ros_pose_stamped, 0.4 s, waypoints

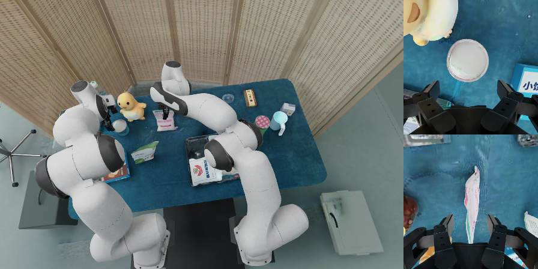R 614 181 120, -23 26 -94, -97 -5 22, 50. L 565 474 128, -1 0 -100, -93 -37 1, 85. Camera 12 -8 1170, 40 -1 -91, -4 -100 -1
right_pose: {position: {x: 0.6140, y: 0.1808, z: 0.1204}, orientation: {x: -0.704, y: 0.688, z: 0.175, w: 0.015}}
right_gripper: {position: 0.0504}
left_pose: {position: {x: 0.5651, y: 0.4742, z: 0.1278}, orientation: {x: 0.827, y: -0.562, z: -0.003, w: 0.001}}
left_gripper: {position: 0.0849}

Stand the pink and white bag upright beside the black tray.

right_pose: {position: {x: 0.6121, y: 0.1829, z: 0.1124}, orientation: {x: -0.705, y: 0.687, z: 0.175, w: 0.016}}
right_gripper: {position: 0.0106}
left_pose: {position: {x: 0.5648, y: 0.4739, z: 0.1279}, orientation: {x: 0.827, y: -0.562, z: -0.003, w: 0.002}}
left_gripper: {position: 0.0850}
